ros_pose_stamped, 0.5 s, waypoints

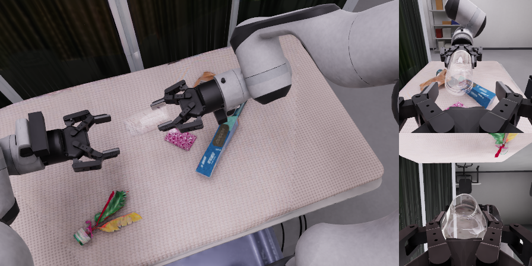R 478 -26 228, 0 99 -12, -100 0 1, 53. L 463 96 239, -1 -98 -19, -100 1 1, 85. Camera 98 13 893, 41 -15 -90, -35 -94 0
right_pose: {position: {x: 0.4775, y: -0.0257, z: 0.2285}, orientation: {x: -0.528, y: 0.532, z: 0.470, w: 0.466}}
right_gripper: {position: 0.0529}
left_pose: {position: {x: 0.4632, y: 0.0957, z: 0.2388}, orientation: {x: 0.547, y: -0.546, z: 0.444, w: 0.454}}
left_gripper: {position: 0.0849}

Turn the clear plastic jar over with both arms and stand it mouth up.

right_pose: {position: {x: 0.4706, y: -0.0318, z: 0.2384}, orientation: {x: -0.499, y: 0.502, z: 0.502, w: 0.498}}
right_gripper: {position: 0.0131}
left_pose: {position: {x: 0.4695, y: 0.0469, z: 0.2365}, orientation: {x: 0.501, y: -0.502, z: 0.497, w: 0.500}}
